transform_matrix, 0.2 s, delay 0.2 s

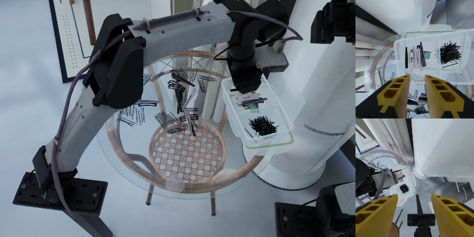R 275 -255 309, 46 -2 -89, 2 -100 3, 60. L 310 -114 119, 19 -25 -95, -95 -30 -11, 27. Camera -199 1 695, 54 7 -84, 12 -99 0
right matrix: 0.889 0.016 0.457 0.275 0.027 -0.999 -0.017 -0.255 0.457 0.028 -0.889 0.309; gripper: 0.060
left matrix: 0.255 -0.949 0.188 0.310 -0.922 -0.297 -0.249 -0.114 0.292 -0.110 -0.950 0.119; gripper: 0.027

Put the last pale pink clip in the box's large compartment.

right matrix: 0.889 0.017 0.457 0.275 0.027 -1.000 -0.015 -0.255 0.456 0.026 -0.889 0.308
left matrix: 0.263 -0.952 0.158 0.279 -0.934 -0.293 -0.206 -0.071 0.243 -0.093 -0.966 0.164; gripper: 0.060
